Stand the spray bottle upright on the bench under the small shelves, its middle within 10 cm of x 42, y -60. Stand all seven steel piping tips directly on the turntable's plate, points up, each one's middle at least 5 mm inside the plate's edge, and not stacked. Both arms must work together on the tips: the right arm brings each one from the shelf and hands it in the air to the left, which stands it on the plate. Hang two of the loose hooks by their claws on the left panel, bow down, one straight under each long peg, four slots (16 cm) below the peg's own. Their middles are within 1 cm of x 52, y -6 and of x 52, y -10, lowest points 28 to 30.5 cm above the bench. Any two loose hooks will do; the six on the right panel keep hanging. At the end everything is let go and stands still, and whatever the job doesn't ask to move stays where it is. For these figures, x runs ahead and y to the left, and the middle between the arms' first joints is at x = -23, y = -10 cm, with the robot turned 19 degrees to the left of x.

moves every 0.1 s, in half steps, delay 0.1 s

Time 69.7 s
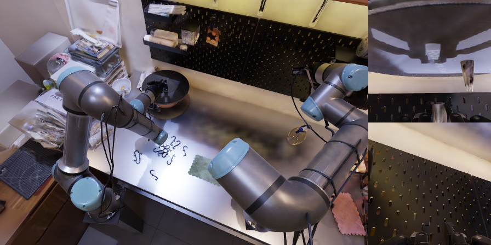C556 R629658425499560580400500498023 L474717469536529589407500538017

R773542437518554498500
R705532445514540499500
R734538417516548497500
R727540400516546497500
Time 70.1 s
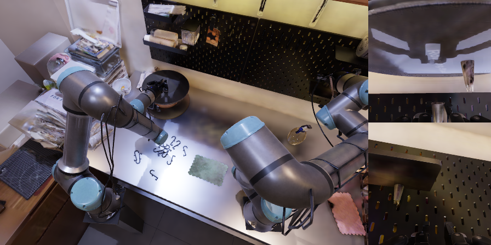C556 R659662420516554583402500519023 L474717469536529589407500538017

R697536404513542495500
R642528425510530498500
R588518450506520499500
R546510473502510500500
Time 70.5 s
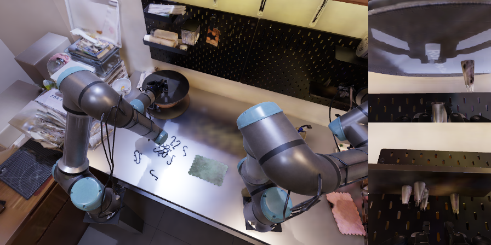C556 R683666410530549582406500535023 L474717469536529589407500538017

R522504485
R511502494
R505502497
hold
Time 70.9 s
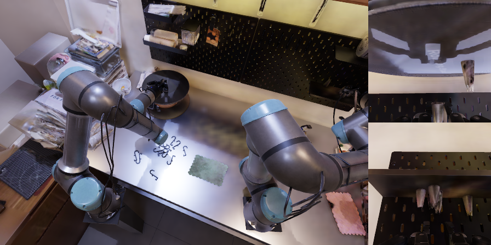C556 R687667407533549581407500538023 L474717469536529589407500538017

hold
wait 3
R502506508
R505512513
R506520519 L500512500
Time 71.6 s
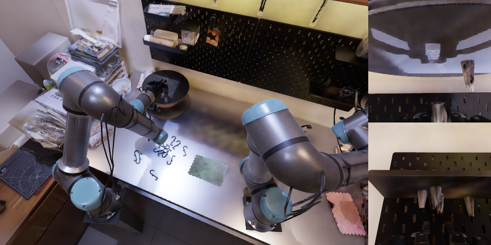C556 R687667407533549581407500538023 L474717469536529589407500538017

R509524525 L500522500
R509526527 L500534500
R509528527 L500544500
R509528525 L500548500
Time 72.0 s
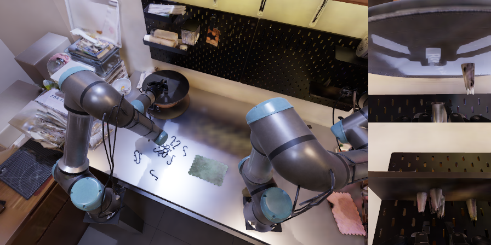C556 R688670409533549581407500538023 L474719469536529589407500538017

R509530523 L500548500
R506534519 L500548500
R505536515 L500548500
R502534510 L500542500
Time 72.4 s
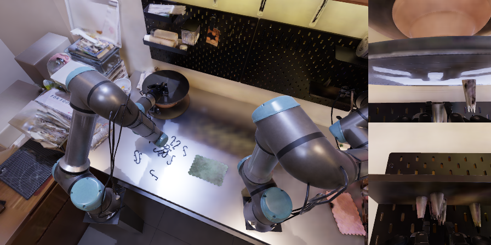C556 R690673412533549581407500538023 L473724469536529589407500538017

R501530506 L500534502
R499520504 L500528502
R498514502 L500522502
R498508502 L500516502
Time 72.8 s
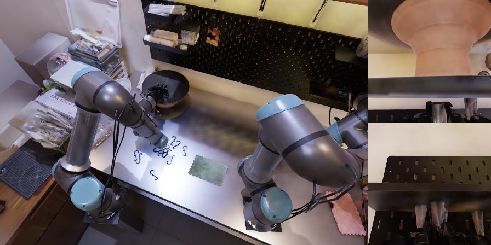C556 R690677413533549581407500538023 L473728469536529589407500538017

R498506500 L500512500
R498502500500500500477 L500508500500500500514
R498502500500500500477 L500506500500500500514
R498500500500500500477 L500504500500500500514
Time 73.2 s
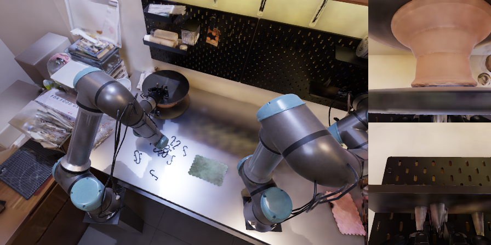C556 R690677413533549581407500538022 L474730469536529589407500538017

L500504502500500500514
R498498500500500500488 L500492502500500500512
R500498500500500500488 L500480502
R500478498500500500488 L496466493
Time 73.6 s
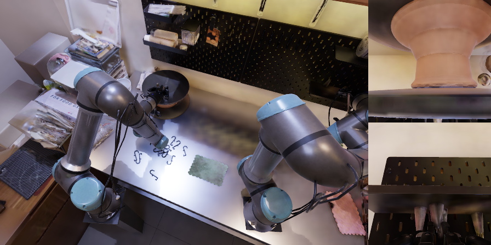C556 R690677413533549581407500538011 L474730469536529589407500538031

R499458496 L493452485
R493442485 L489446478
R490430471 L488444472
R486428460 L488442470
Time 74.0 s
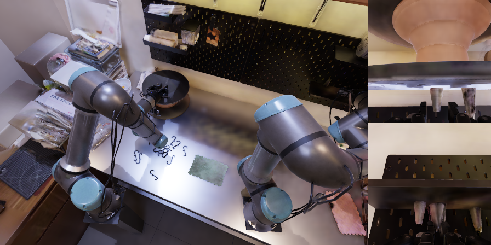C556 R689674413533549581407500538011 L473726468536529589408500538031

R482428451 L487442468
R486444460 L491454475
R488460472 L495468483
R495476483 L496480489
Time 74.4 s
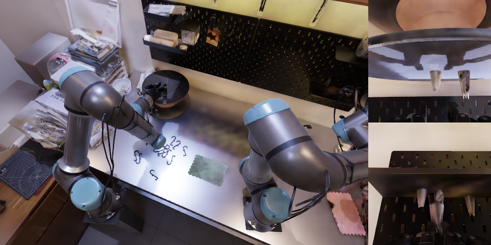C556 R688667408533549581407500538011 L472719464536529589408500538031

R496486491 L499490494
R499490496 L499494496
R500494498 L500496498
R502494498
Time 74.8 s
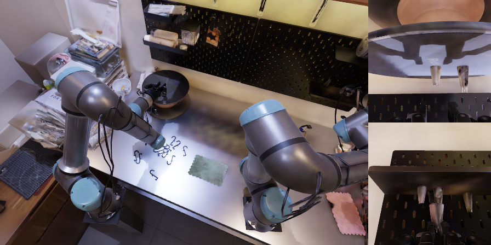C556 R687665406533549581407500538011 L471718463536529589408500538031

R502496500
hold
hold
hold
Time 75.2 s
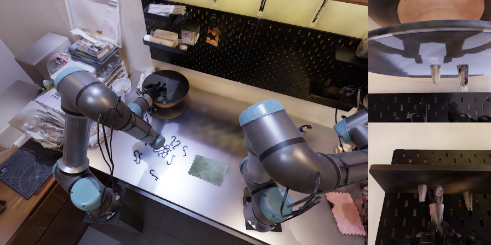C556 R687664406533549581407500538011 L471717463536529589407500538031

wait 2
L518496500498504500500
L571478498498514500500
L649448491498530502500
L737406471498550500500
L711414472500544500500
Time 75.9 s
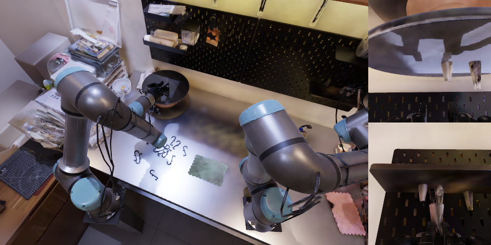C556 R687664406533549581407500538011 L479715463541530586410500543031

L764380443500558500500
L700406450500544500500
L750368413500558500500
L691394427500544500500
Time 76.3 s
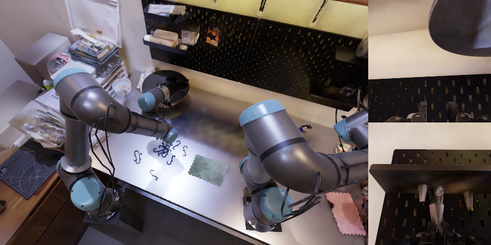C556 R687664406533549581407500538011 L507704458558530576421500561031

L738352385500558500500
L681382407500546500500
L715344363500558500500
L660378391502544500500
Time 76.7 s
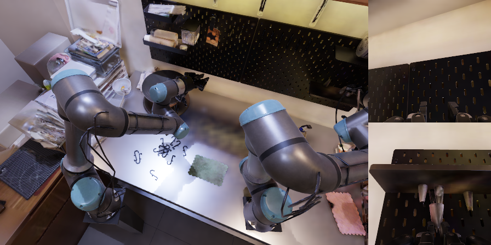C556 R687664406533549581407500538011 L533689448573530562435500576031

L680346352502554500500
L632380384502540500500
L639360358502546500500
L626360353502544498500
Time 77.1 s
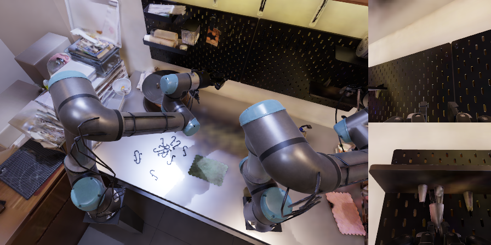C556 R687664406533549581407500538011 L554673433584530546452500588031

L604376367500540498500
L574408400500528498500
L544440436500518500500
L522466465500510500500
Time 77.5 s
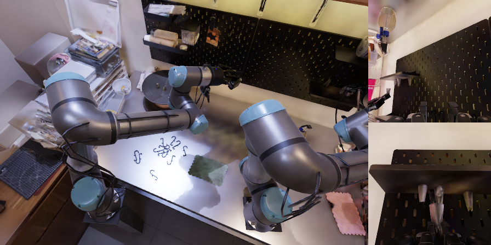C556 R687664406533549581407500538011 L567659417590530532466500594031

L511482482
L504490491
L501492496
L500494498
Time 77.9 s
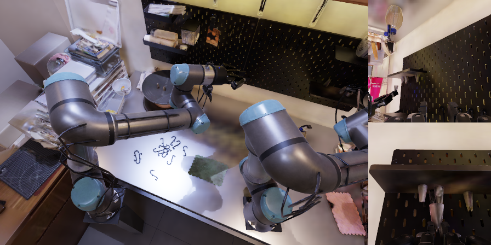C556 R687664406533549581407500538011 L569656414591530529469500595031

hold
hold
hold
hold
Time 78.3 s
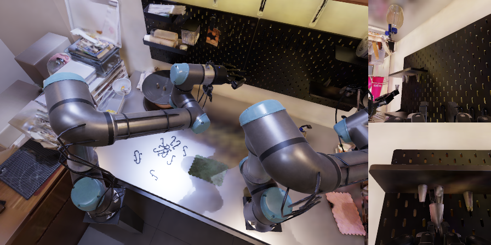C556 R687664406533549581407500538011 L569655414591530529470500595031

R478498511500496500490
R414492542500484500490
R322486578500466500490
R218482607500446500490
R249484591500452500490
R307490565500464500490
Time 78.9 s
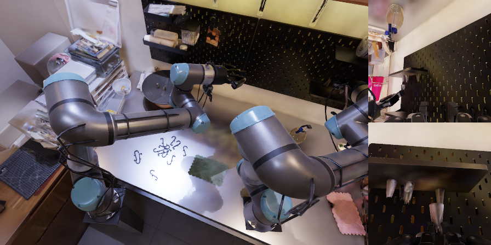C556 R670663414523549584404500527011 L569655414591529529470500595031

R256490557500454500490
R187490546500442500490
R226492536500448500490
R290494522500460502490
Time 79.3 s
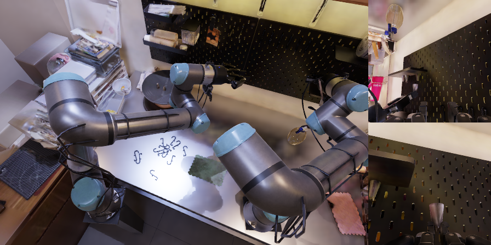C556 R640661423507549587400500507011 L569655414591529529470500595031

R260494503500454502490
R227496483500448502490
R270498481500456500490
R267500469500456500490
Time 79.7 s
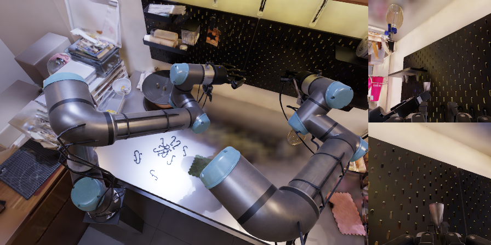C556 R610660424489549587401500488011 L569655414591529529470500595031

R316500467500464500490
R370502473500474500490
R417502482500484500490
R455502489500492500490
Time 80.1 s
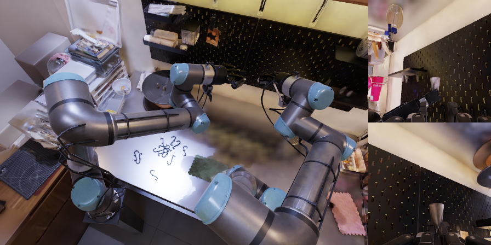C556 R586660421476548584404500472011 L569656414591530529470500595031

R478502494
R489500498
R496500499
hold
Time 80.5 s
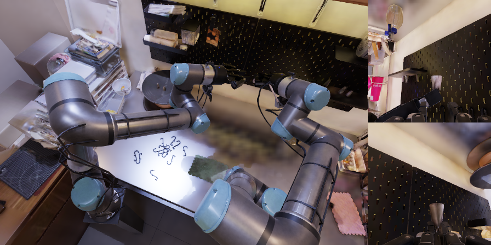C556 R582660420474548583405500470011 L569656414591530529470500595031

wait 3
L507510503
L515518505
L522528508
L522528508
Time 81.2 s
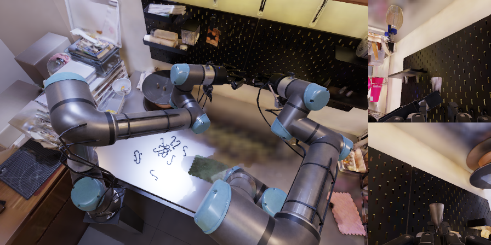C556 R582660420474548583405500470011 L569657415591530529470500595031

L526530509
L526532509
L527532511
L526532509
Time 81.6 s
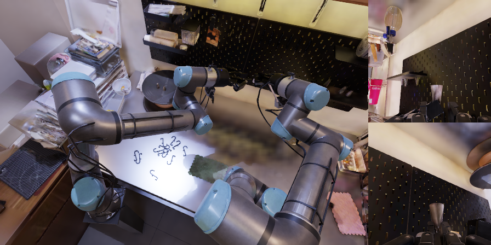C556 R582660420474548583405500470011 L572661416591530529470500595031

L527528511
L526522509
L526518509
L526514509
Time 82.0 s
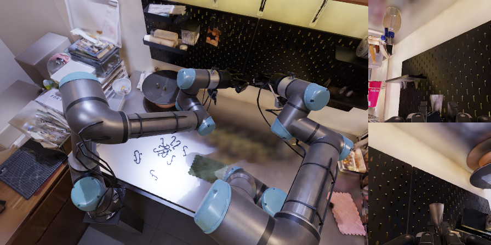C556 R582660420474548583405500470011 L575664417591530529470500595031

L524512507
L522510508
L518508507
L517506505
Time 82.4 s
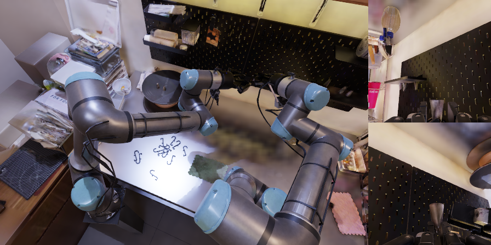C556 R582660420474548583405500470011 L578666418591530529470500595031

L517504505
L517502505
L515500503
L515500503
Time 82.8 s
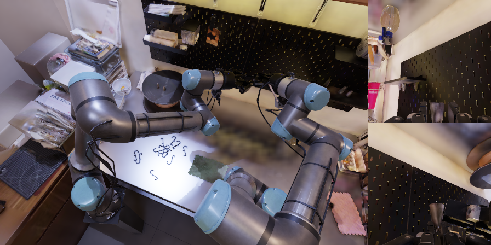C556 R582660420474548583405500470011 L580667419591530529470500595031

L513500504
L513500504
L511500504
L511498502
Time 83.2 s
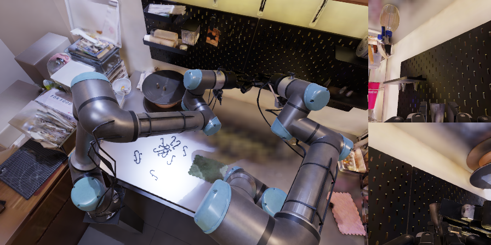C556 R582660420474548583405500470011 L582667419591530529470500595031

L511498502
L511498502
L509500502
L509500502
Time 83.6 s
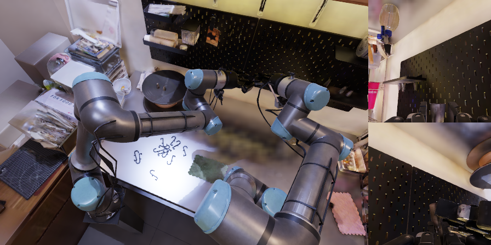C556 R582660420474548583405500470011 L583667419591530529470500595031

L509500502
L509500502
L509500502
L509500502
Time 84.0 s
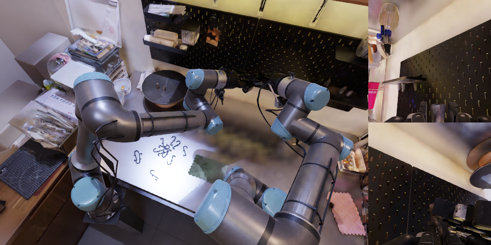C556 R582660420474548583405500470011 L583667420591530529470500595031

L508500500
L506498501
L504498499
L504498499500500500470
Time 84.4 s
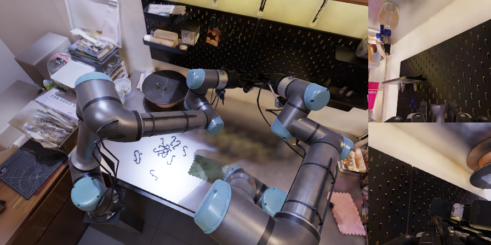C556 R582660420474548583405500470011 L584667420591530529470500595031

L502498500500500500470
L502498500500500500470
hold
L502498498500500500481
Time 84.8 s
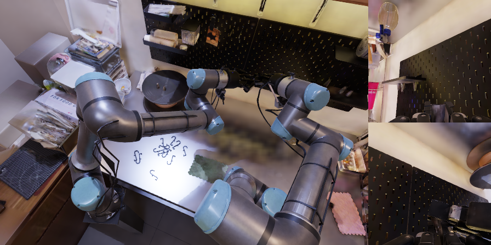C556 R582660420474549583405500470011 L584667420591530529469500595020

L502498498500500500482
L502500498500500500482
L502500498500500500482
R500500500500498500514
R500500500500498500511
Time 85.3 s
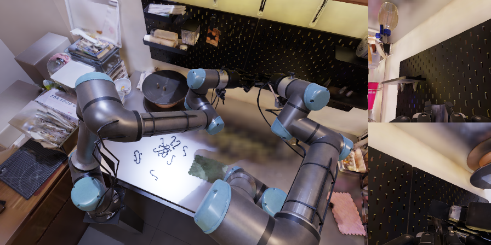C556 R582660420474549583405500470011 L585667420591530529469500595019

R500500500500498500511
R500500500500500500511
R500486500
R500472500
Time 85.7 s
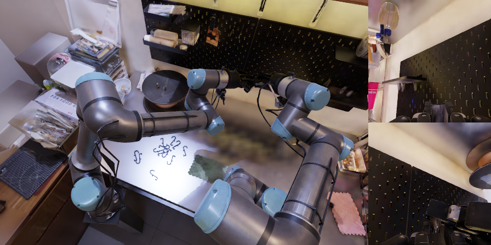C556 R582660420473548583405500469022 L585667420591530529469500595019

R521456494
R540442488
R540450488
R533462489
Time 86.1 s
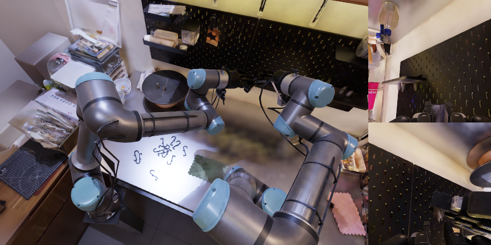C556 R584656419473549583405500470022 L585667420591530529469500595019

R519476492
R509488494
R504492497
R500496498
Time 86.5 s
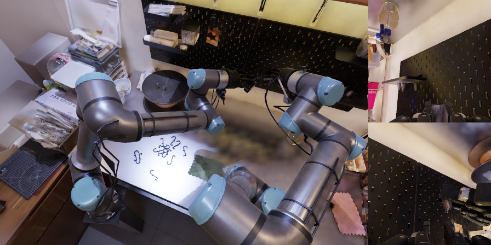C556 R587653418474549583405500470022 L585667420591530529469500595019

hold
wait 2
L484514520500494500490
L438554567500480500490
L367610631500458500490
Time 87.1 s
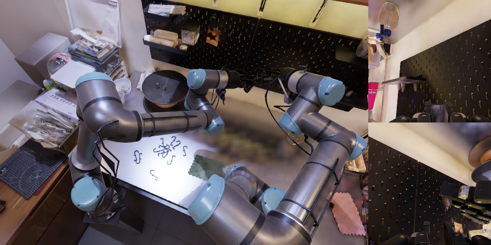C556 R587652418474548583405500470022 L584668420591530530469500595019

L376604623500460500490
L299648667500440502490
L338616626500452502490
L254650657498434502490
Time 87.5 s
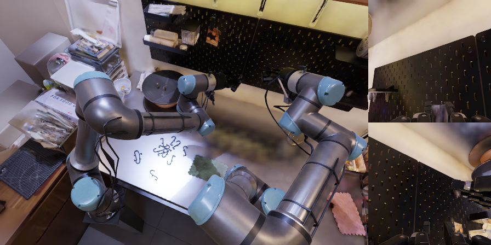C556 R587652418474548583405500470022 L569680436584530545453500588019

L303616617498448500490
L219644634500432500490
L277610598500446500490
L205626598500432500490
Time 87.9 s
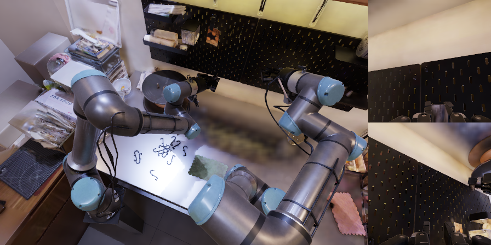C556 R587652418474549583405500470022 L542696452571530564433500574019

L271594568500448500490
L223600561502440500490
L290572540502456500490
L274570531502452500490
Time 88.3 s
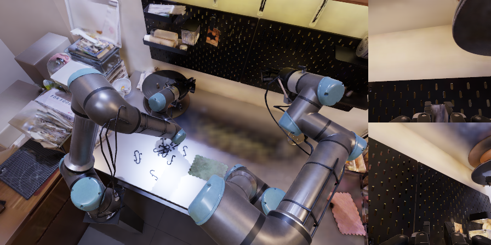C556 R587652418474549583405500470022 L511709462553530579417500556019

L308556518502460500490
L357540510500470498490
L407526504500480498490
L449514502500490500490
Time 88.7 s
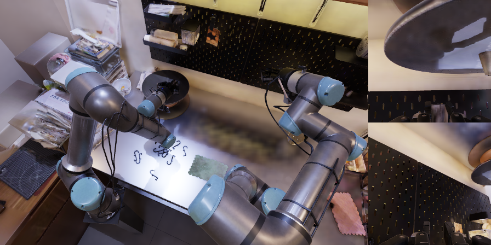C556 R587652418474549583405500470022 L488716465539529587409500541019

L474508501
L488504502
L494504501
hold
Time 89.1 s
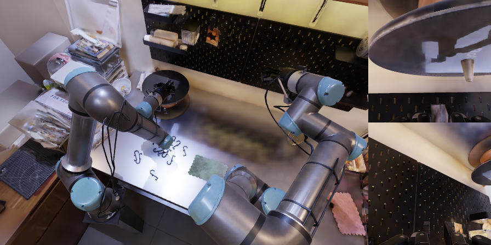C556 R587652418474549583405500470022 L484717465537529588408500538019

hold
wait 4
R545504511498510500500
R664516533490534500500
R829536542478568500500
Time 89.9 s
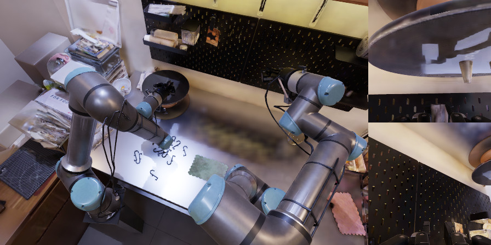C556 R589653419475549584404500471022 L483717465536529588408500538019

R807534537480564500500
R747528522484552499500
R837544492478570500500
R764536486484554501500
